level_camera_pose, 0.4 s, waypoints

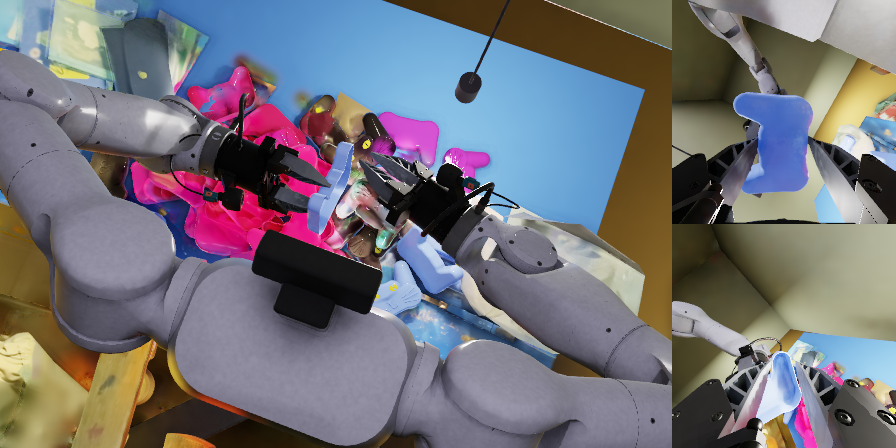R 49 1289 290, -75 17 63, 57 65 50, 27. L -16 1318 251, 92 -12 -37, -6 90 -43, 57. Camera 1699, 0 99 15, 100 0 0
R512822322425517563557565550027 L496829313592488463494590457057

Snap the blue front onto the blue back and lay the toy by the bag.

R512820323429525566562568540028 L496829313592488463494590457016
